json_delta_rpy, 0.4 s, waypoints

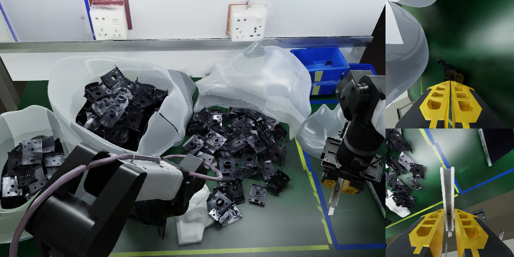R 242 -242 160, 0 -1 -100, -46 -89 1, 15. L 278 186 21, 31 60 -73, 1 -77 -63, 0. Camera -132 55 776, 65 -2 -76, -4 -100 0

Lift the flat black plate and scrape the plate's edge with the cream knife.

{"right": {"position": {"x": 0.1, "y": -0.1, "z": -0.1}, "rotation": {"roll": 0.0, "pitch": 0.0, "yaw": -0.1}, "grip": 0.00}, "left": {"position": {"x": -24.1, "y": -3.8, "z": -7.5}, "rotation": {"roll": -2.1, "pitch": 7.0, "yaw": 0.4}}}
